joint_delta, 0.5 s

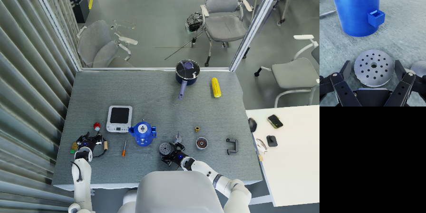R joints -24 -22 68 -72 52 4 3, 406 -45 14, 61 61 -50, 71 -71 0, 83. L joints -8 17 6 -74 -68 -9 -32, 490 374 74, 82 0 -57, 0 100 0, 57. Camera 45 15 1211, 48 -3 -88, -3 -100 1

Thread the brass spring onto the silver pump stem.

R541387477352478538536460 L500500500500500500500499
